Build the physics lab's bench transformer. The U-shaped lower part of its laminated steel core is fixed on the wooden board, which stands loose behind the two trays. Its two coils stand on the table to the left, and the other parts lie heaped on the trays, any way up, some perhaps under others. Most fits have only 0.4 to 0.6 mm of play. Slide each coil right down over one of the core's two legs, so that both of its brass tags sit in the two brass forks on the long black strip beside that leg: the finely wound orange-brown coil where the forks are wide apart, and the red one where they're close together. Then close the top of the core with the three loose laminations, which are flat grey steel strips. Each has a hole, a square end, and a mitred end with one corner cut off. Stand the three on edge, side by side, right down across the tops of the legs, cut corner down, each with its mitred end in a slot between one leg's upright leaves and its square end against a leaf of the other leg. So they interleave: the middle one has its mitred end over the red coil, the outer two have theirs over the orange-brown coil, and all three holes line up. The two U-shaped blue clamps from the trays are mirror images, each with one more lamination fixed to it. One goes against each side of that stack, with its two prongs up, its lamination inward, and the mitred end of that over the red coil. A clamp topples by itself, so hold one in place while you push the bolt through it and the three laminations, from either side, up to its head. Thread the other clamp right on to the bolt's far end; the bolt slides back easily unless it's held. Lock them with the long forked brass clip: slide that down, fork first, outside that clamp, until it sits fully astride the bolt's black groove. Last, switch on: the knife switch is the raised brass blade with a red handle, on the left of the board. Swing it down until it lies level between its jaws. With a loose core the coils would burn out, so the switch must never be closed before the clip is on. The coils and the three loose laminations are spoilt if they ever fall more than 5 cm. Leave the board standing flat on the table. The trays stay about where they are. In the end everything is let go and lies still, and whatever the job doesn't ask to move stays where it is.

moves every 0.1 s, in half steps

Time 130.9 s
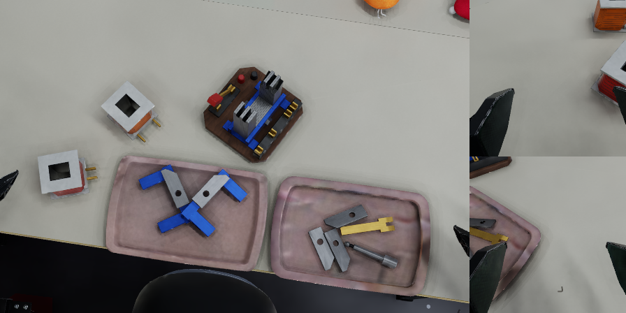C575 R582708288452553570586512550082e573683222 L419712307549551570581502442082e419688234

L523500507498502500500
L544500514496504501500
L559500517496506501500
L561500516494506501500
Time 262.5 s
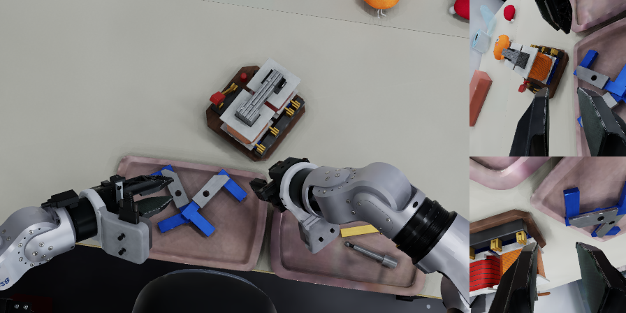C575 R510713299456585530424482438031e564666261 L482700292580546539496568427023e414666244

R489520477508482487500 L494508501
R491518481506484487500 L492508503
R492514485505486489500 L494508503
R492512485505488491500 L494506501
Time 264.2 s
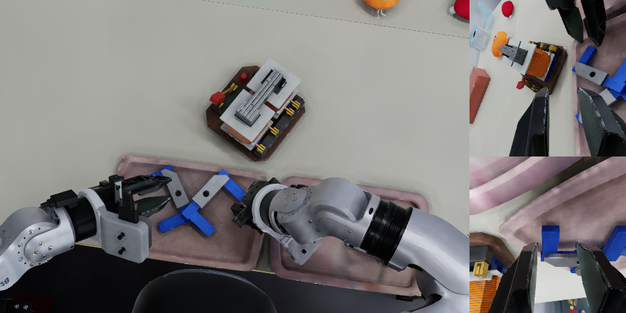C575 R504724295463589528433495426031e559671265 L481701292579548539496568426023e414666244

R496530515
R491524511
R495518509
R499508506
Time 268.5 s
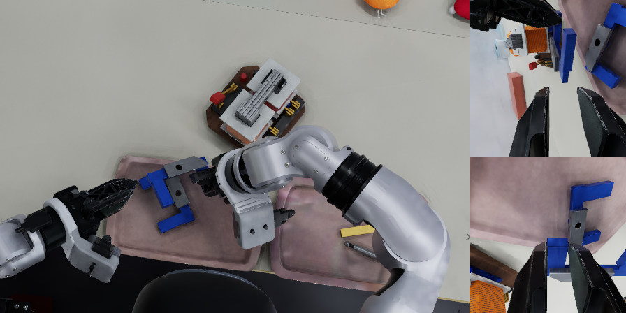C575 R492716297460592503414464465016e547667274 L469705293573547550467588466023e414672234

R488496504488508504490
R488496504490506501490
R487496506490504501490
R488496504490504501490
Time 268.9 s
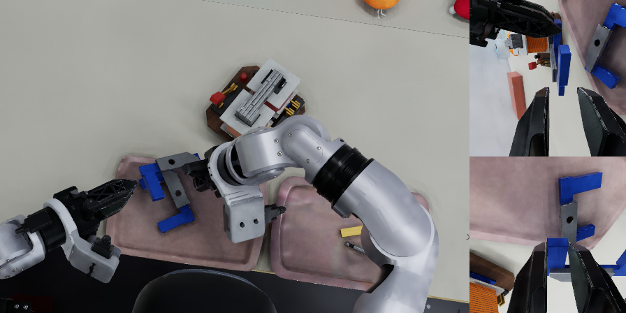C575 R490715298459591499413461469016e543666275 L469705293573547550467588465023e414672233

R488496504490504503490
R490498503490504503490
R494498501494502501490
hold
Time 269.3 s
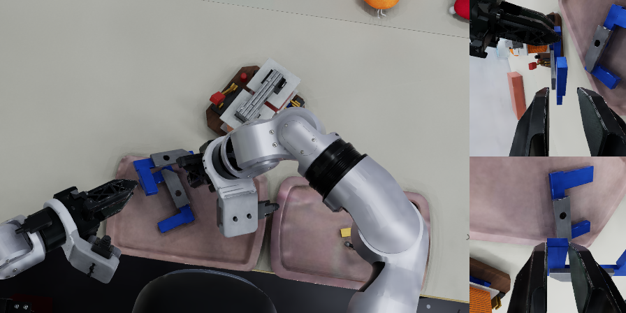C575 R488715299458591497413458473016e541666276 L469705293573547550467588465023e414672233

hold
hold
hold
L511506507498502498500
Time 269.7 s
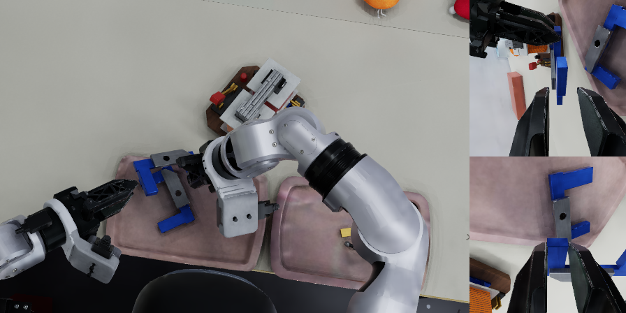C575 R488715299458591496413459473016e541666276 L469704293573546550468588466023e414672234

L520512514498504498500
L520518516496504499500
L511520509494502499500
L509518505
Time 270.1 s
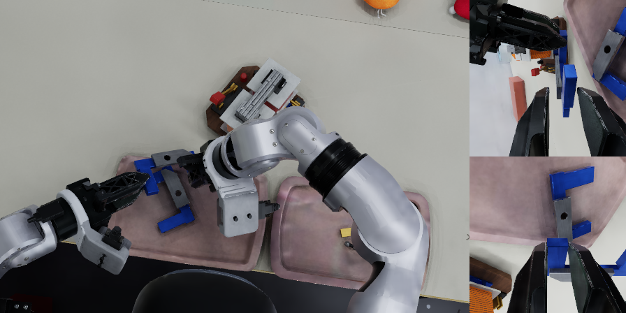C575 R488715299458591496413459473016e541666276 L473706296575545548469589466023e414674238

L509516505
L511514507
L509514507
L509514507
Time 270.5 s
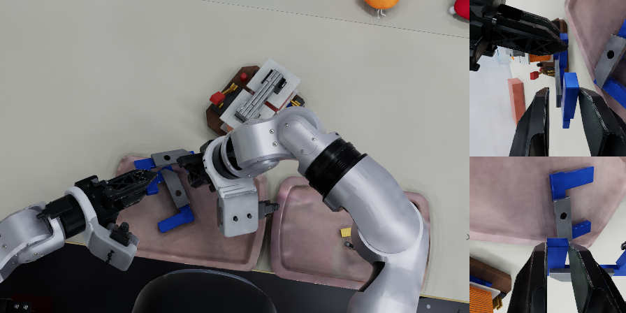C575 R488715299458591496413459473016e541666276 L475707297576545547470589465023e414676240

L509514507
L504512503
L500508502
L498506500501500504477
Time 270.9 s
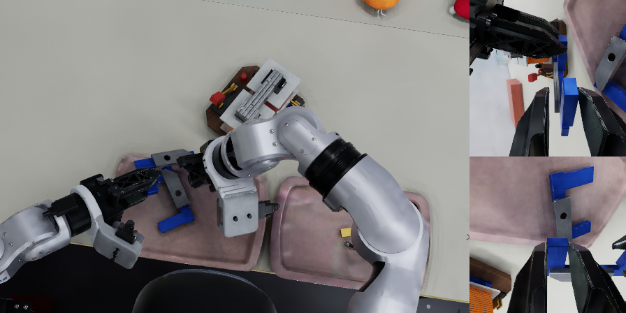C575 R488715299458591496413459473016e541666276 L476708297576545547469588464017e415677241

L498504502501500504477
L498502502500500502490
L500500502500500502492
L500500502500500502492
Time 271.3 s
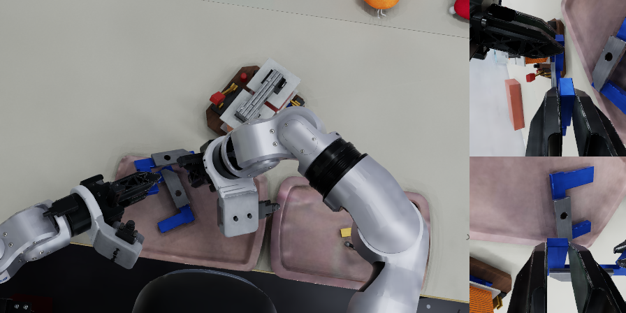C575 R488715299458591496413459473016e541666276 L476709297575546547469588464009e415677241

L500500502500500502492
hold
hold
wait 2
R500502500500500500514
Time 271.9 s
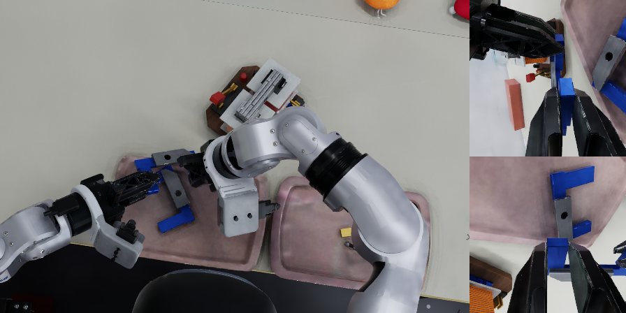C575 R488715299458591496413459473016e541666276 L476709297575546547468588464009e415677241

R500502500500500500509
R500502500500500500506
R504502501 L501498496
R504502501
